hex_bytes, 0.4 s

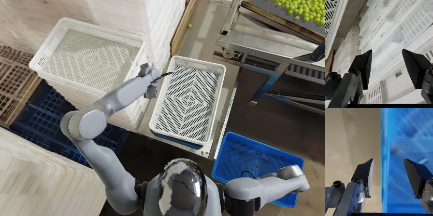R 505 1700 38, 14 99 -4, 39 -1 92, 43. L -197 1042 573, -27 89 37, -95 -17 -28, 43. Camera 1534, -8 92 38, 100 8 0

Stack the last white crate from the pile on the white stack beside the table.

7FE7FF8008008008008E99185B0D02999887AEA8D3
